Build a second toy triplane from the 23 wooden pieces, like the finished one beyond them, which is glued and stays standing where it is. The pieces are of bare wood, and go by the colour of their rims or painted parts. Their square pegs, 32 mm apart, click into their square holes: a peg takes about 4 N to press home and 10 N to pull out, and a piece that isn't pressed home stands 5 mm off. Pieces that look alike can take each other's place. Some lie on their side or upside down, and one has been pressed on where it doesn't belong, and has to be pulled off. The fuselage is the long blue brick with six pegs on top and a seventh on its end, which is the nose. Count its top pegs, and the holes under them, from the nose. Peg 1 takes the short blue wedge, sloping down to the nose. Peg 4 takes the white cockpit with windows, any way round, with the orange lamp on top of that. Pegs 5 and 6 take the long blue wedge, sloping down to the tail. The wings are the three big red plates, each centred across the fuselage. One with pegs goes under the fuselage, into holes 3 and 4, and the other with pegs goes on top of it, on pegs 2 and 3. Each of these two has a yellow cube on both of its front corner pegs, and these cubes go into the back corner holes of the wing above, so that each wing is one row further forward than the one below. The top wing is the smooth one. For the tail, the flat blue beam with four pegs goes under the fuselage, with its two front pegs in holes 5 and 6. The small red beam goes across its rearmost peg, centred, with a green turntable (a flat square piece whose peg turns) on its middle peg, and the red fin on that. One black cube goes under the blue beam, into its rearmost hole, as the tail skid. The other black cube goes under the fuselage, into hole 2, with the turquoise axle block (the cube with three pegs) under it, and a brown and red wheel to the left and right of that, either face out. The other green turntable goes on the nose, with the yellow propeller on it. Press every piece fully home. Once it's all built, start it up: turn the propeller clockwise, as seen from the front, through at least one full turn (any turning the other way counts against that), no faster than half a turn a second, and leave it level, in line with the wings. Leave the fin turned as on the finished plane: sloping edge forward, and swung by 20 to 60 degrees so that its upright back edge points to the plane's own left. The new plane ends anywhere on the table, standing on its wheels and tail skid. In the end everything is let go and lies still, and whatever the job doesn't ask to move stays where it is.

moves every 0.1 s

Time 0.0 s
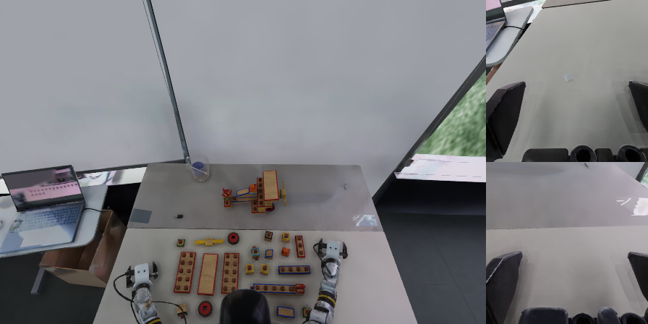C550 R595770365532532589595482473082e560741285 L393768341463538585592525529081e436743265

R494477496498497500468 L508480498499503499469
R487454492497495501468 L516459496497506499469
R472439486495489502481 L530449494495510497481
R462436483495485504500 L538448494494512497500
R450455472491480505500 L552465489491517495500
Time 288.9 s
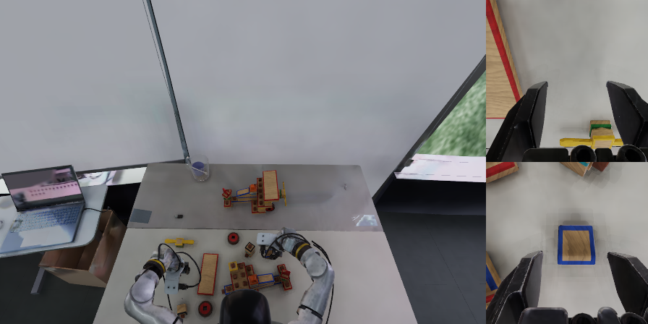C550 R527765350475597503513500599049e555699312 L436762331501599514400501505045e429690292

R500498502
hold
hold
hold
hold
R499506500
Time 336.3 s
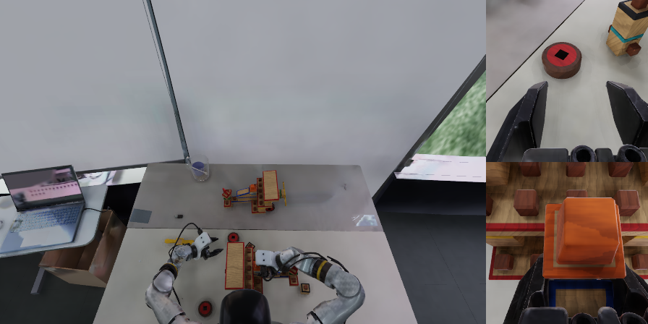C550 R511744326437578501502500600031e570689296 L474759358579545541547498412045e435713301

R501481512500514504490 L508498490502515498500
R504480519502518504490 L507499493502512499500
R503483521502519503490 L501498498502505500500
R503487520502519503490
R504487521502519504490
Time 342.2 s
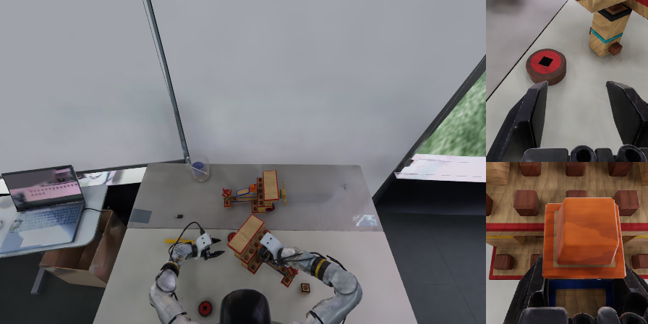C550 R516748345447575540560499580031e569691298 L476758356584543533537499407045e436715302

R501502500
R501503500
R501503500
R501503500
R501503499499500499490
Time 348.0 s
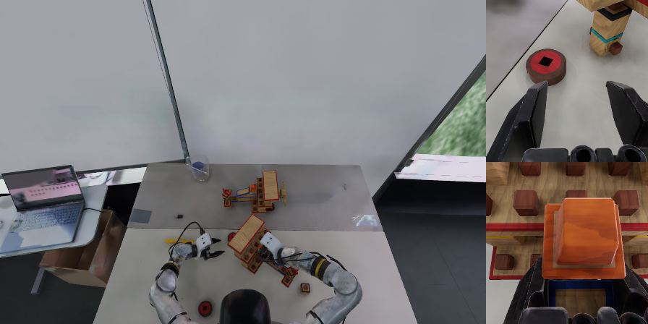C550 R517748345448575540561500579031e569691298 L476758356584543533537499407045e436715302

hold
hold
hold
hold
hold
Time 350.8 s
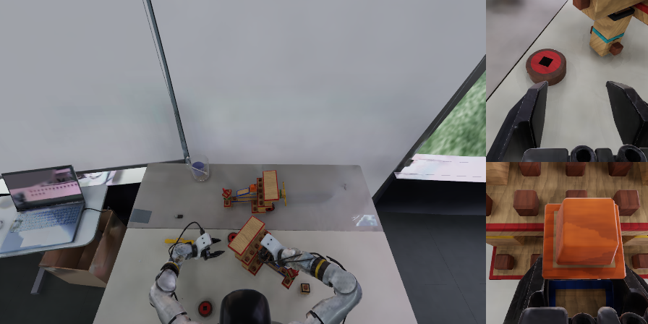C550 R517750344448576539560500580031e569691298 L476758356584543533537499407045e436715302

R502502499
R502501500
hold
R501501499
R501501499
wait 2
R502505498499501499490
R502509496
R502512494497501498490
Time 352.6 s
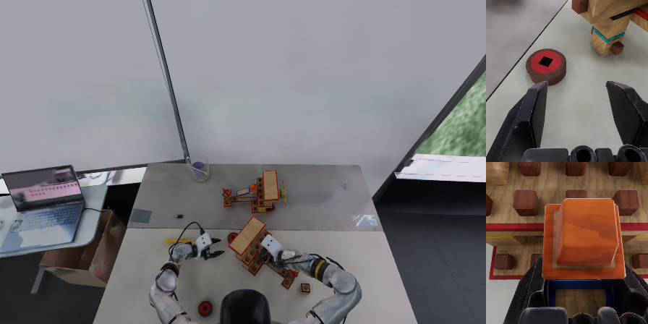C550 R517751344449576540562500579031e569692299 L476758356584543533537499407045e436715302

R498495501
R498495501
R498495502
R497495502
R497495502
R497496502
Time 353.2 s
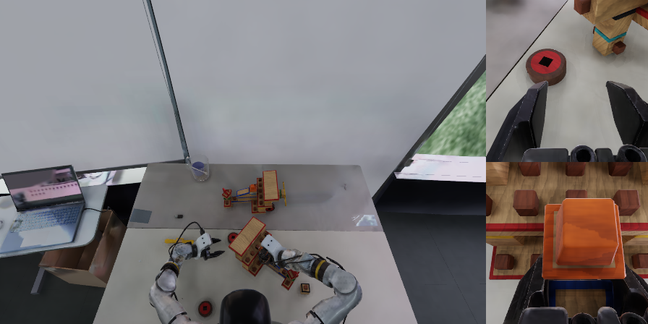C550 R518751344449576540561500579031e569692298 L476758356584543533537499407045e436715302

R497496502
R498496502
R498497502
R499497502
R499498502
R499498501
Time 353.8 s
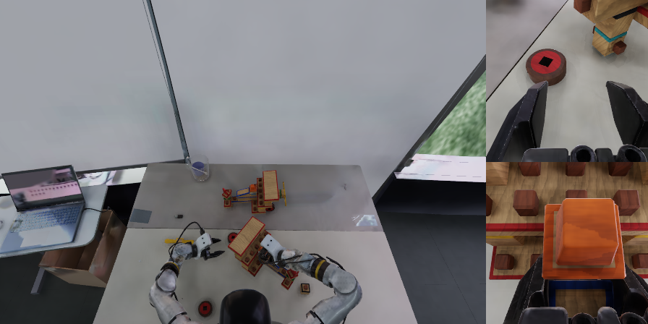C550 R517751344448576540561500579031e569692298 L476758356584543533537499407045e436715302

hold
hold
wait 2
R500488500 L502502504500492500524
R500476500 L505504507499484501524
R500469499 L508506507498479501514
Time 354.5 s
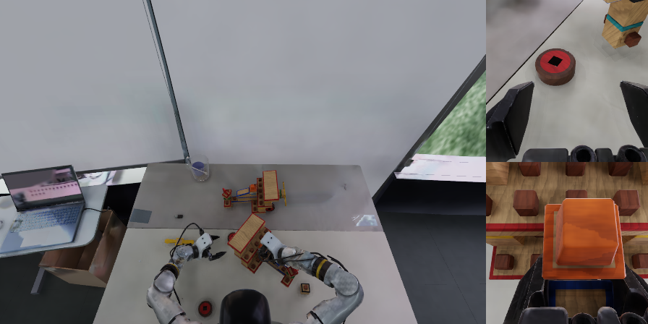C550 R517744345448574542561499579031e570689297 L477759358579543544548499413068e435714301

R500470497 L511507506497479501500
R501472496498500500490 L511507507498479501500
R502472497 L511506507498479502500
R502471498 L509505508498478502500
R502470498498500500490 L509504508498478501500
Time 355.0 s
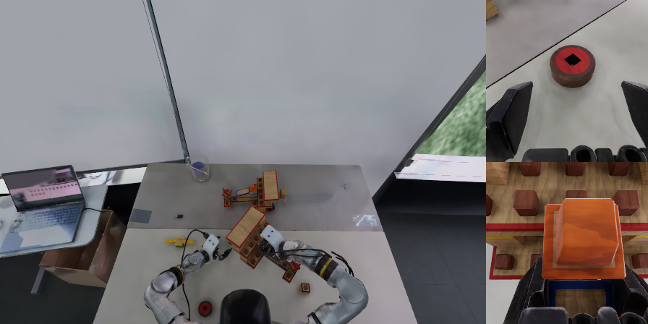C550 R516730344447574541560499580031e570684293 L480763361559547566575499434069e434712301

R510475494496496504490 L510503509498478500500
R518481491493492508490 L511501509499478500500
R525489489493488509490 L510502509499478500500
R527493489493486509490 L510502508499478500500
R525496489493486510490 L507503508499479500500
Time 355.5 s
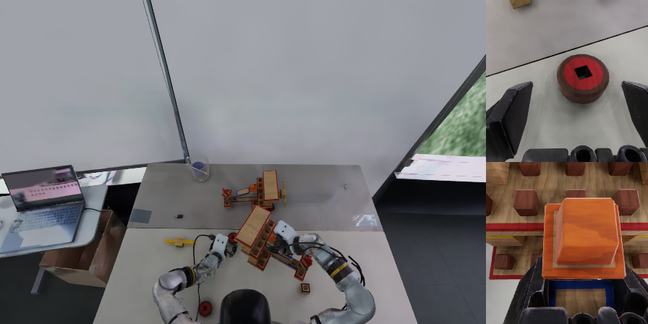C550 R523721340432569525546514588031e573684288 L483764366533548581593499463069e439715304

R522499489493488508490 L505503506499481501500
R520500491494491507490 L505502506499485501500
R513501494495495504490 L502500504500491500500
R511502495495496503490 L502500503500492500500e505510499
R510503495495496503490 L503500503500493500500
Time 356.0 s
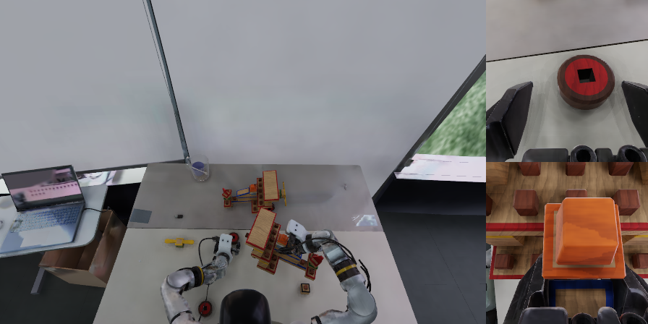C550 R529719337424563513533522592031e574686287 L484766367516551585598498482069e444719306

R510503494495496503490 L505497505501494500500
R510503495495496503490 L506496504501495500500
R509502494494496504490 L505498503501494500500
R510503495494497504490 L505499502500494500500
R508503495495498503490 L505499502500496500500
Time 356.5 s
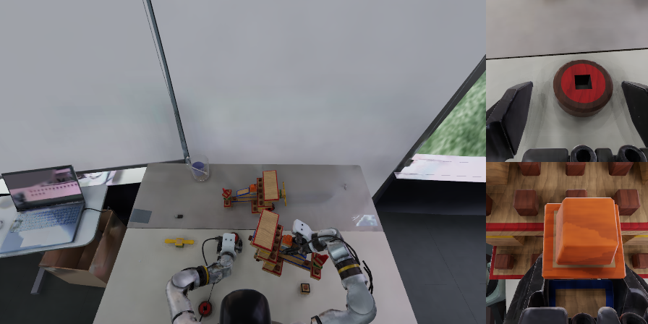C550 R532718336420559505526526593031e574686288 L485766369508551586600500491069e447721307

R506504497496499501490 L503498501e502508497
R504505497496500500490 L503498501e500507497
R503505498496501500490 L504496501
R502505498496501500490 L504494502
R502505498496501500490 L505495500
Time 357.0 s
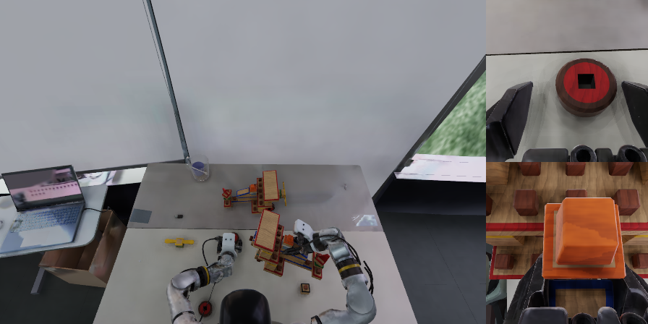C550 R533718336419559504524527593031e574687288 L485767369506551586600499494069e447723306

R502505498496501500490 L505496500
R502504498496501500490 L504497500
R501503499 L502498501
hold
hold
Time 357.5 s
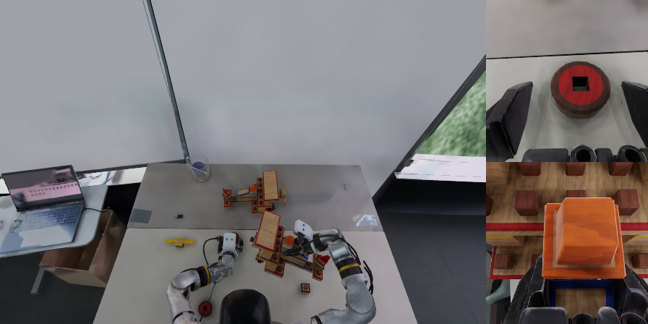C550 R533719335420560503525530592031e574687288 L486766369507551586600499493069e448723307

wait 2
L500504502500499500500
L500507504
L499509505
L498510504500498500500
L498511503
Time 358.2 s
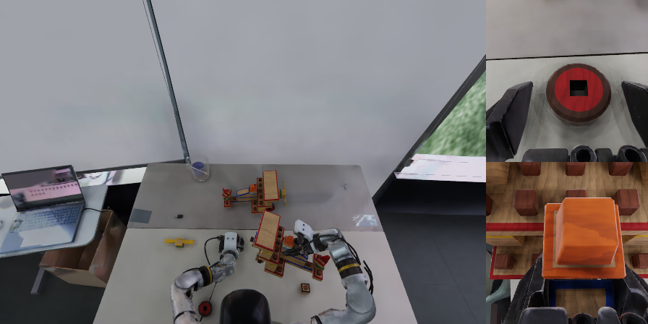C550 R533719335420559503525530592031e574687288 L487768371506550586600499494069e450724307

L498508502
L497508502
L498509502e503509496
L498508501e502509496
L497505500
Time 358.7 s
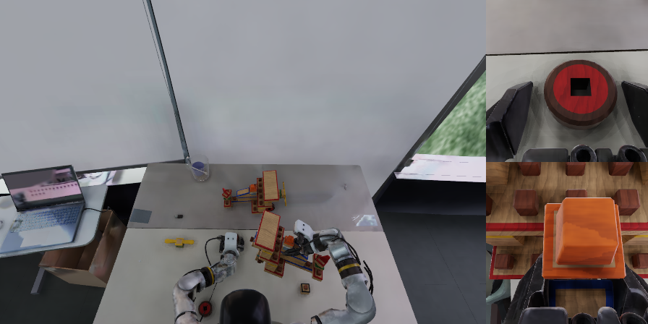C550 R533719335420559503525530592031e574687288 L486770372505550587600499495069e452727306

L498502500499499500460
L499504498499499500460
L498504498499499500460
L499504498499500500460
L499504498499500500460
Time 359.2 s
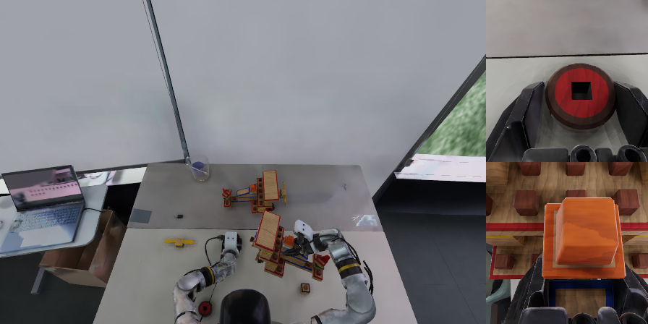C550 R533719335420559503525530592031e574687288 L487770372505549587600499495051e451727306

L498504498499500501460
L498504498
L499503498
L499503498
L499503498
L499503498
L499503498
L500503499
L500503499
L499502499
L500502499
L500502499
L499502499
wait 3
R489509502499498499490 L494490494501502501490
R478519504497497499490 L488479488504504502490
R476520505497497499490 L492476487504505501490
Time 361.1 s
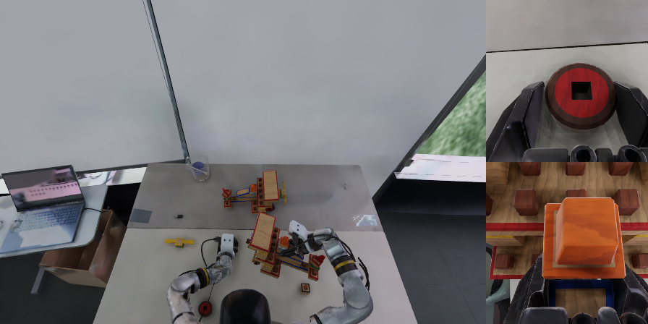C550 R529724335420560499523533592031e573687291 L481769369504551586600503493051e446725304

R477517504497497499490 L492470486508507499490
R479515506498498499490 L492468483511510499490
R477518505498497499490 L485465480513511500490
R485513505 L496470485511510498490
R493504504 L499469483512512499490
